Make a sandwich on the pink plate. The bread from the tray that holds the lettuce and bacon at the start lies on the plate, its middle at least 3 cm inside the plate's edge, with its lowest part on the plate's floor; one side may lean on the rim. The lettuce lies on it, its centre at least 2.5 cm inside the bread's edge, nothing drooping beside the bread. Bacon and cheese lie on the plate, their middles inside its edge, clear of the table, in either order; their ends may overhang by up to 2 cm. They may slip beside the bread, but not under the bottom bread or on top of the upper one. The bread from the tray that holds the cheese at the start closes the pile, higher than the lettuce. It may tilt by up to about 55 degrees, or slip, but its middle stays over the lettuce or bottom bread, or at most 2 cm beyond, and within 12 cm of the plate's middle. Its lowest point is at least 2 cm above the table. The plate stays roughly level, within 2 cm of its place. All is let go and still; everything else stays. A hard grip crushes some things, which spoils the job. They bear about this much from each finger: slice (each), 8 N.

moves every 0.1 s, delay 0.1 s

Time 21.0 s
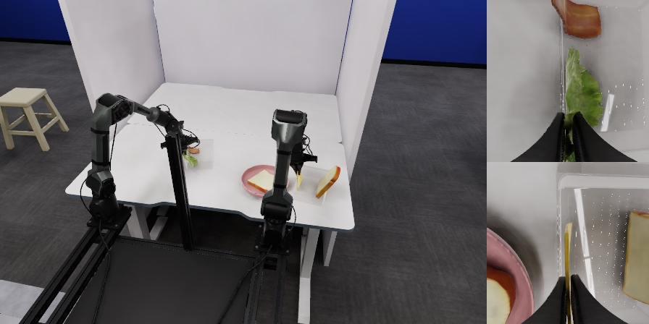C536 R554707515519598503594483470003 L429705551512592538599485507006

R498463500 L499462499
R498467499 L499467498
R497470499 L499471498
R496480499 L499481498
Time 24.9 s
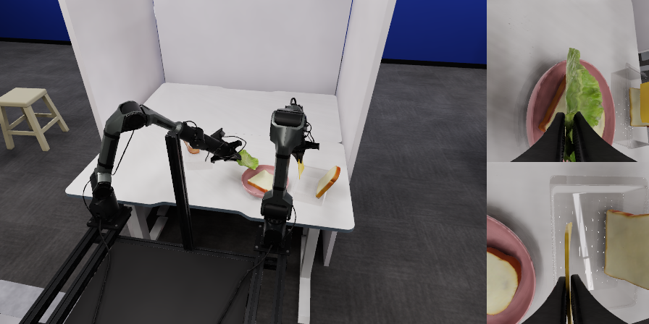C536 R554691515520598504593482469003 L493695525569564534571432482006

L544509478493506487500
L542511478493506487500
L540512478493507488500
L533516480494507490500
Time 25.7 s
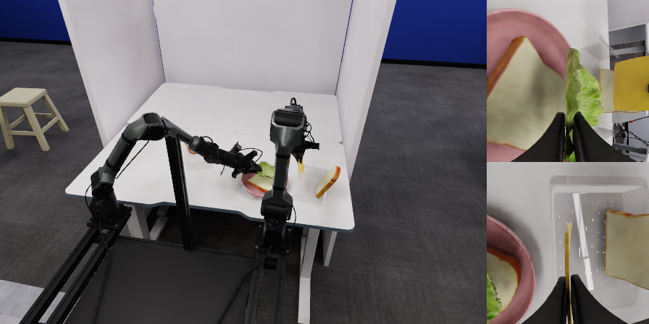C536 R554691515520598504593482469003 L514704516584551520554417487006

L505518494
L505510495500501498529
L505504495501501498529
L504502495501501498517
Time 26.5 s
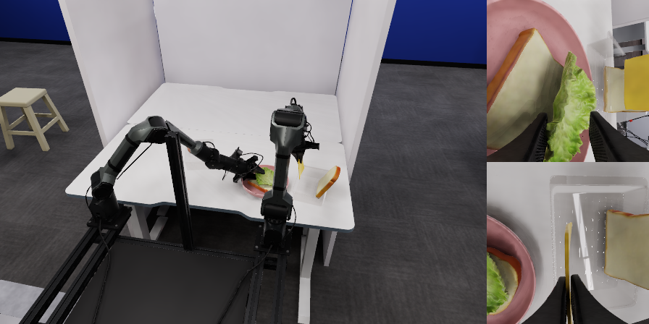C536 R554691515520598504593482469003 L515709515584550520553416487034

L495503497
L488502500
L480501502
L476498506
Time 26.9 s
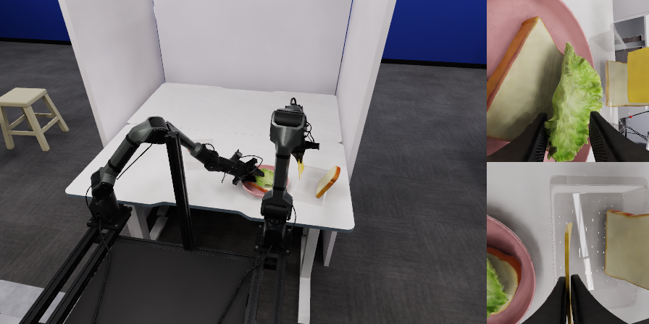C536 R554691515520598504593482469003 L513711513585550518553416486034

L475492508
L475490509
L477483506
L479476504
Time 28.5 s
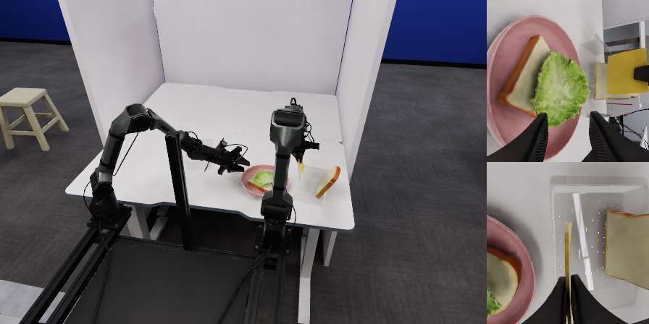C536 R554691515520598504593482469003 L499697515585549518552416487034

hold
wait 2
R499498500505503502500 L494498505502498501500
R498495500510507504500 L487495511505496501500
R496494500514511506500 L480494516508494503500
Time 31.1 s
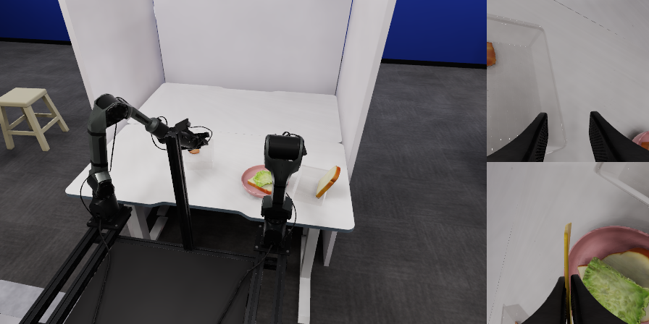C536 R531686515506566575525571435003 L450692550546560565585449488034

R482505499514517516500 L471500521500493507500
R480509499513518515500 L472499523500493506500
R479515498511519514500 L473498524500493505500
R482521496509519508500 L473498524500494505500
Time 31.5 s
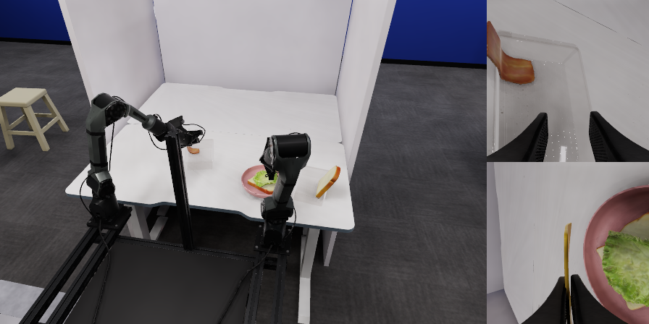C536 R522688515508556582501583444003 L440693557535564568590456495034

R487524495508520504500 L473499523499494505500
R494525494507518498500 L474500523499495504500
R499524494507515494500 L474502523498495504500
R504522495505510494500 L477504523498495503500
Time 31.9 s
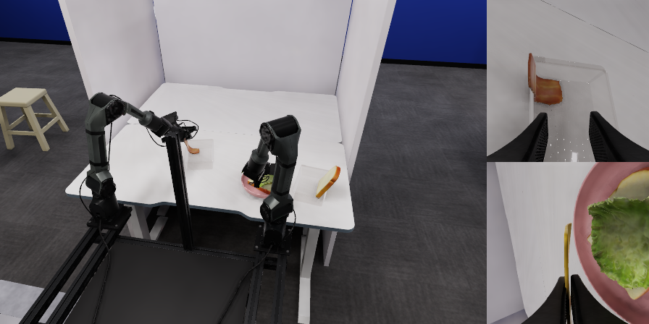C536 R515696514521551584487586451003 L430692564527566570592461501034

R505520497504506495500 L479507522497496504500
R505517498503503497500 L484509518497497503500
R504515498502501498500 L488510516497498503500
R503509498501500498533 L494508510
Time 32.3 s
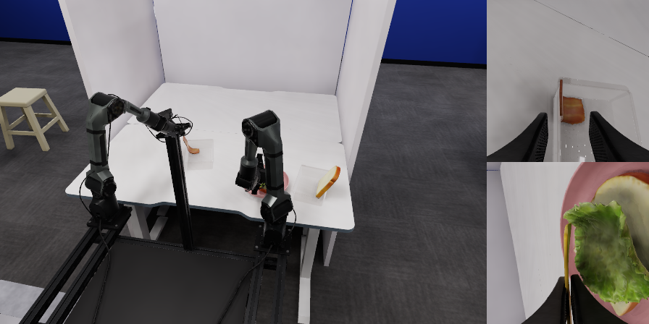C536 R516703514529547583486588455003 L422693571520568570593465507034

R503504498501499497533 L499506506
R504501497500499497520 L502504502
R504500498500499497500 L503504502
R504501497500499497500 L503503502
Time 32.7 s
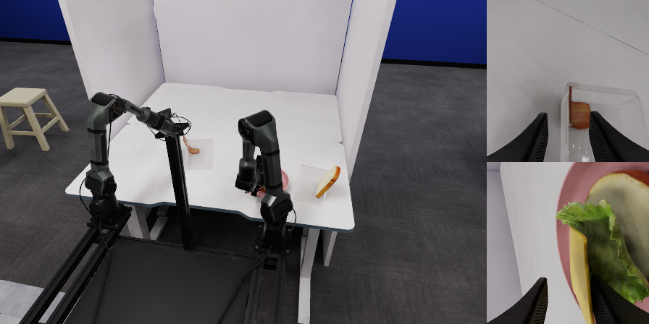C536 R515705514529547583485588456035 L421694572519569570594466508034

R505501497500500497500 L503503502
R504500498 L502503501
R501500493 L501502500
R498500487
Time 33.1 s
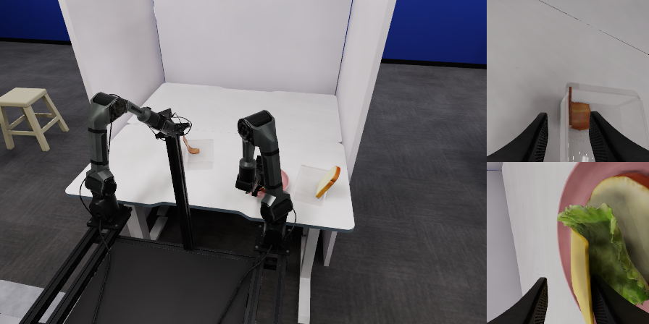C536 R516705514529546584487589456035 L421695573519569570594466509034

R497500481
R498499478
R497497477
R497494477
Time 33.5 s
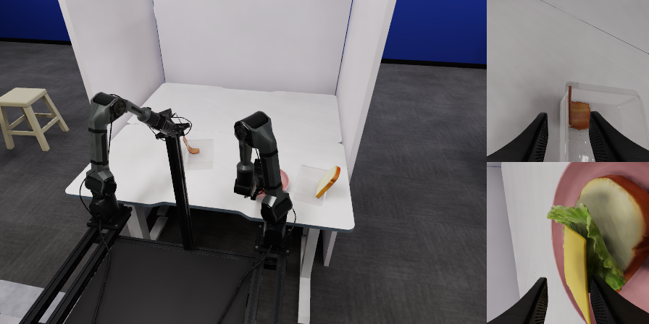C536 R514705508529546584489589455035 L421695573519569569594466509034

R498486479
R500481482
R501484487
R502487489
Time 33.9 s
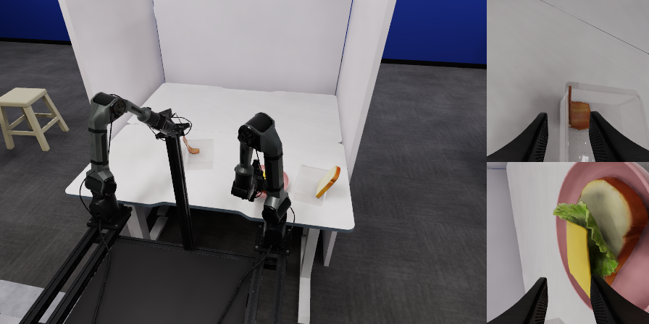C536 R512700502529544585488590457035 L421695573519569569594466509034

R501489491
R501490492498499500500
R501492493
R501494493
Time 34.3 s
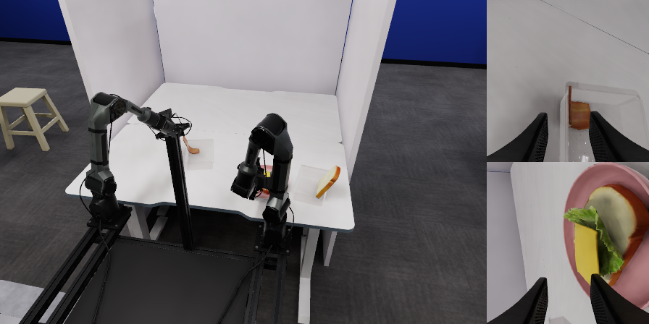C536 R513696499530544585488590457035 L421695573519569569594466509034

R500494494
R500494494
R500493495500500501500
R500495497
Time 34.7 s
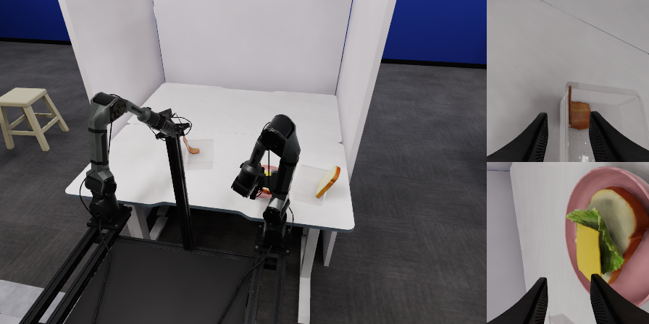C536 R513693498529545584489589456035 L421695573519569569594466509034

R500497499
hold
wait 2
R507497500498500506505
R515495500496499511506
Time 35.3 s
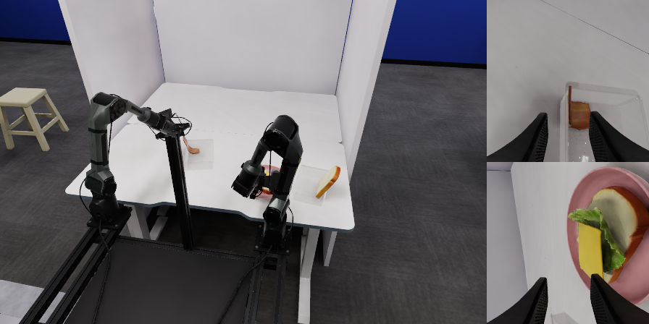C536 R513692497528545585487589457036 L421695573519569569594466509034

R524495500495499512500
R527496500495497511500
R530495500497497506500
R531494499497496501500
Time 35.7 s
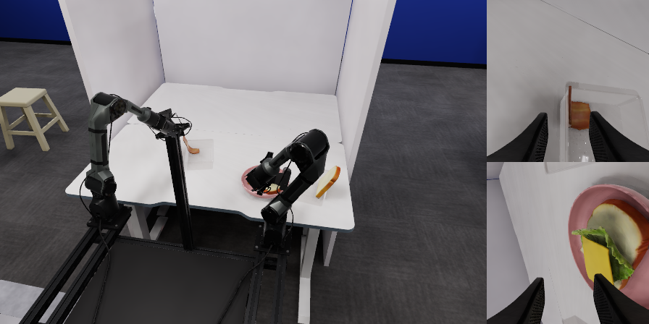C536 R523690497524551582474585455040 L421695573519569569594466509034

R532493499496496494500
R532493500495496489500
R533493501493495486500
R534492502491494485500
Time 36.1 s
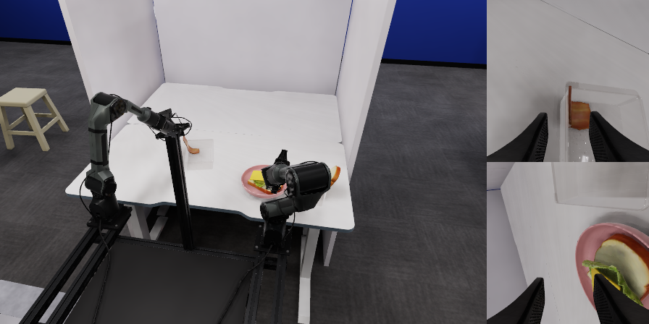C536 R536688496528553580478585452040 L421695573519569569594466509034

R534490504488492484500
R534490504487490484500
R534491504485487485500
R535493504483485487500
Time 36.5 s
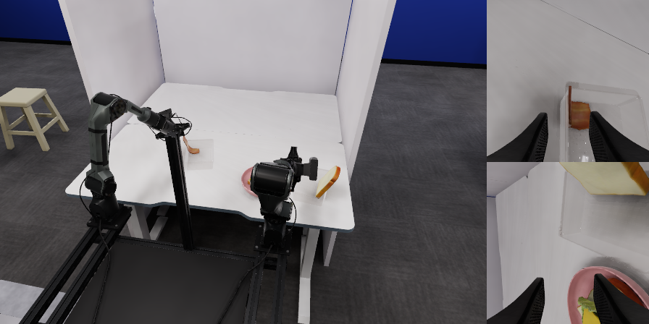C536 R549686495535557574495580440040 L421695573519569569594466509034

R533494503482482490500
R532496501482480491500
R530497500484479493500
R528497501486478495500
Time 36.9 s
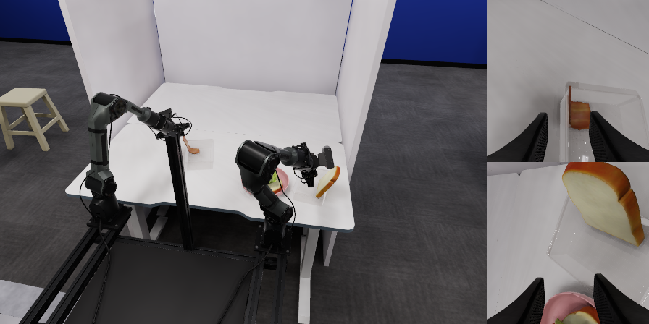C536 R561684496531567567516566427040 L421695573519569569594466509034

R527497501487476496500
R525498500488475497500
R524497500490475498500
R522498500491475498500
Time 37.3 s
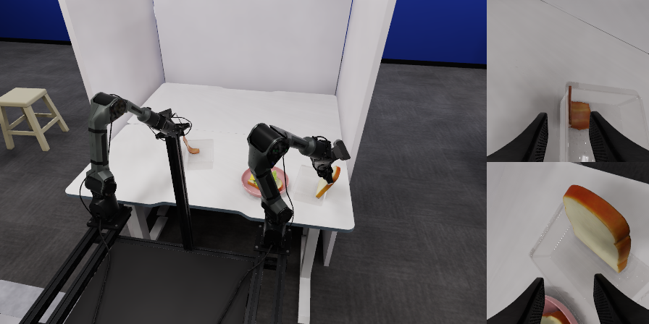C536 R572684496519576562537554424040 L421695573519569569594466509034

R520498500493474499500
R520498499493474499500
R519498499494474499500
R518498498495474499500
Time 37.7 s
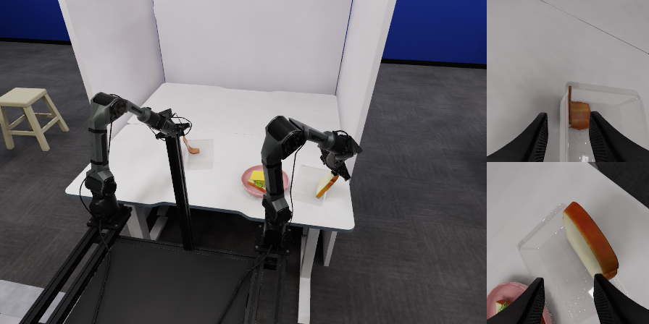C536 R580684496505581559558546432040 L421695573519569569594466509034

R516499498496475499500
R514499498496477500500
R510499498497482500500
R508500498498484501500
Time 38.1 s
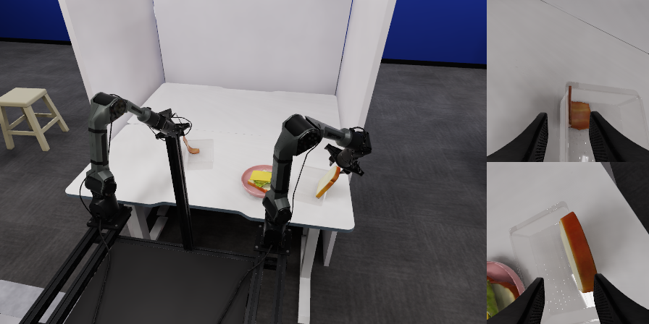C536 R586685496492584554574541447040 L421695573519569569594466509034

R507500499498486501500
R507500499498486501500
R505499498498489501500
R505500498499488501500
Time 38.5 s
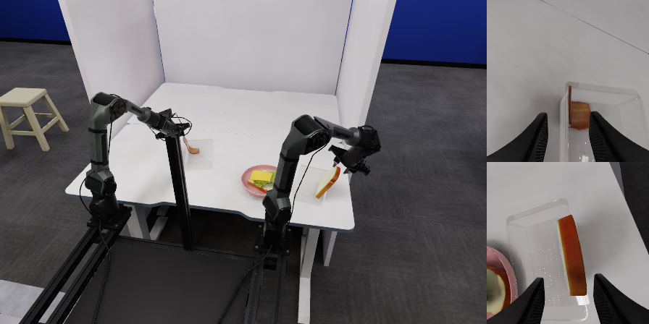C536 R589685496485585551581540458040 L421695573519569569594466509034

R505501499499487502500
R503501499499490502500
R500500498499494502500
R499498497499497502500
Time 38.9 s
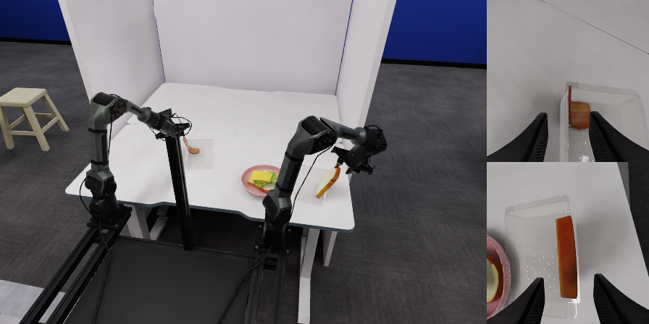C536 R590686496479585548586539467040 L421695573519569569594466509034

R499497498
R499497498
R498498499
R499498499
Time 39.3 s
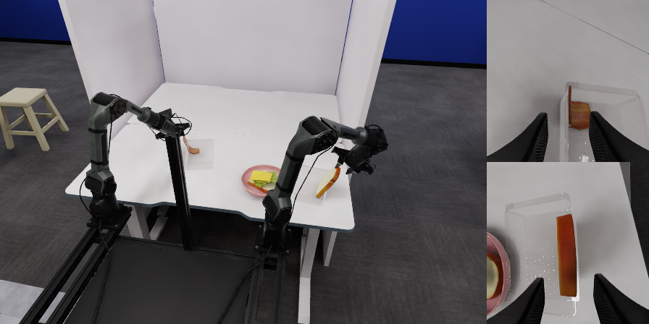C536 R590686496478585547586540468040 L421695573519569569594466509034

hold
hold
hold
hold
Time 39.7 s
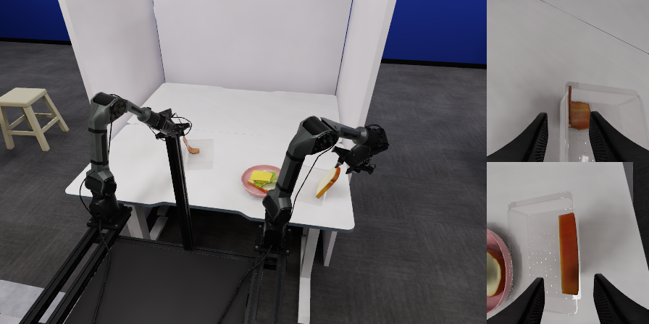C536 R590686496477585547586541469040 L421695573519569569594466509034

hold
R497507502 L503506504500501499500
R494514504500499501500 L507512508500501497500
R492521507500499502500 L510519512499502497500
R491525509501498502500 L511523514499502497500
